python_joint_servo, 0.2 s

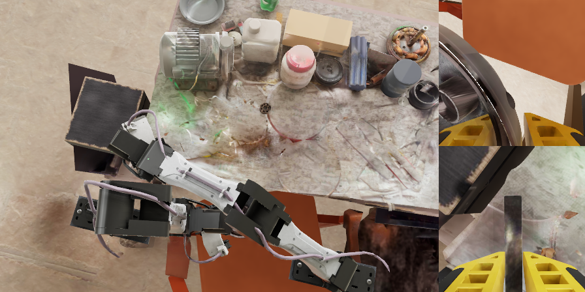R joints 73 145 125 -51 13 32, 197 241 31, 30 24 -92, 63 -77 0, 13. L joints -79 107 22 19 -6 71, 74 18 -68, 19 -39 -90, -47 77 -43, 18. Camera -1 5 1114, 23 5 -97, 23 -97 0
right.servo_j([1.277, 2.537, 2.187, -0.891, 0.229, 0.557])
right.gripper.move(0.013)
left.servo_j([-1.384, 1.862, 0.390, 0.337, -0.108, 1.243])
left.gripper.move(0.018)

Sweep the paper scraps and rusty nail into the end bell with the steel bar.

right.servo_j([1.278, 2.545, 2.203, -0.897, 0.232, 0.554])
right.gripper.move(0.000)
left.servo_j([-1.379, 1.898, 0.375, 0.338, -0.137, 1.233])
left.gripper.move(0.000)
